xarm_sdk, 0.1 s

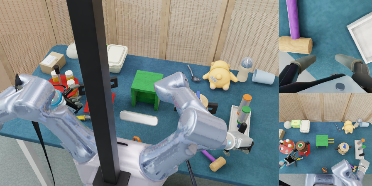R 253 -395 51, -13 0 -99, 79 -60 -10, 34, tips 3 71 132, 5 128 139, -7 87 84, -25 86 81, -44 91 80. L 367 321 120, 94 -34 0, -1 0 -100, 59, tips -1 55 138, 0 135 146, 11 83 87, 29 84 82, 48 90 80. Camera -438 -171 1050, 67 17 -72, 24 -97 0
right.set_servo_cartesian([252.6, -394.6, 51.1, -174.0, 4.9, 53.2])
right.set_gripper_position(289)
right.move_thumb(3.0, 71.3, 131.8)
right.move_index(5.1, 127.7, 139.0)
right.move_middle(-6.9, 86.8, 83.7)
right.move_ring(-25.1, 86.3, 80.8)
right.move_little(-44.3, 91.0, 80.1)
left.set_servo_cartesian([366.7, 320.6, 119.8, -90.3, -0.3, -109.8])
left.set_gripper_position(514)
left.move_thumb(-0.6, 55.0, 137.6)
left.move_index(0.2, 134.7, 146.0)
left.move_middle(11.1, 82.6, 86.9)
left.move_ring(29.0, 83.6, 82.3)
left.move_little(47.8, 89.5, 80.0)

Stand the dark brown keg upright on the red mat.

right.set_servo_cartesian([254.7, -392.5, 51.5, -174.0, 4.4, 53.4])
right.set_gripper_position(345)
right.move_thumb(3.0, 72.1, 131.6)
right.move_index(5.1, 126.9, 138.8)
left.set_servo_cartesian([366.7, 320.6, 119.8, -90.2, -0.3, -109.8])
left.set_gripper_position(365)
left.move_thumb(-0.6, 54.8, 137.6)
left.move_index(0.2, 134.6, 146.0)
